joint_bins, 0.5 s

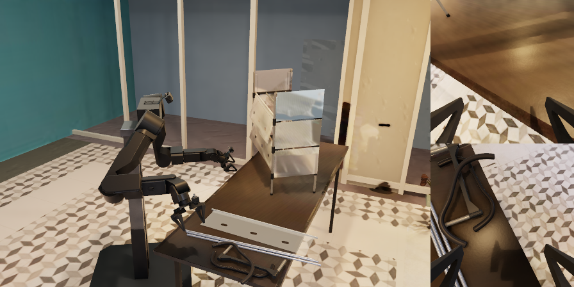R joints 36 43 -28 -117 -46 -57 57, 306 -581 164, 34 -51 -79, -84 -55 0, 99. L joints 6 -9 -1 85 -1 -1 -34, 612 268 59, 84 8 -53, -2 -98 -18, 99. Torso joints 40. Base. Camera 257 -1988 1046, 9 93 -34, 99 -10 0

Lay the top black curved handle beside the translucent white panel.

128 128 128 128 128 128 128 251 128 128 128 128 128 128 128 253 128 147 125 133
